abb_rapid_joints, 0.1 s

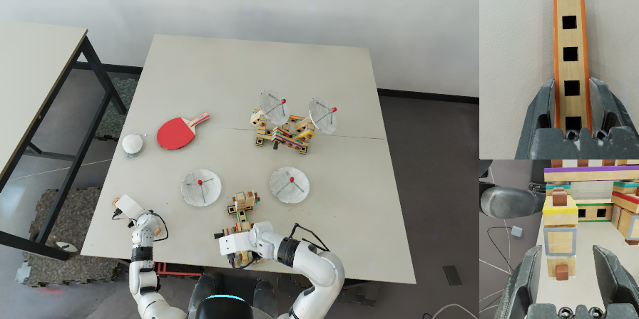R joints -129 -49 110 -18 70 44 49, 224 -54 165, -5 11 -99, 97 22 -3, 46. L joints -36 43 -5 35 -79 29 61, 342 387 29, 33 60 -73, 87 -50 -2, 31. Camera 65 -12 1050, 47 2 -88, 6 -100 1
T_ROB_R: MoveAbsJ [-129.2,-49.1,110.0,-18.4,70.4,43.6,49.5], vmax, fine, tool0;
T_ROB_R: g_MoveTo 46.4;
T_ROB_L: MoveAbsJ [-35.9,42.9,-4.5,34.8,-78.6,29.2,60.7], vmax, fine, tool0;
T_ROB_L: g_MoveTo 31.2;

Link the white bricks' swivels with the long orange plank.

T_ROB_R: MoveAbsJ [-127.0,-53.3,109.9,-15.0,69.2,38.2,53.6], vmax, fine, tool0;
T_ROB_R: g_MoveTo 47.5;
T_ROB_L: MoveAbsJ [-29.3,44.7,1.1,16.6,-84.8,29.8,67.6], vmax, fine, tool0;
T_ROB_L: g_MoveTo 0.0;
